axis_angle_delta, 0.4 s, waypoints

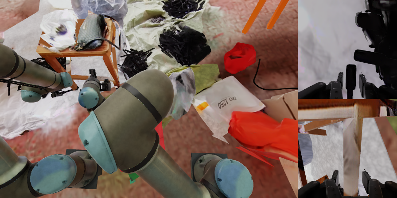R 465 301 164, 65 26 -72, -75 4 -66, 46. L 435 571 20, 0 0 -100, 93 36 0, 31. Camera 63 -33 968, 33 3 -94, 3 -100 -2

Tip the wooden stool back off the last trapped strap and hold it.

right position: 0.3 0.1 -0.2; rotation: 0.00 -0.90 0.43 0.1; gripper: 4.0
left position: 0.0 0.0 -0.2; rotation: 0.53 0.46 -0.71 0.1; gripper: 3.1
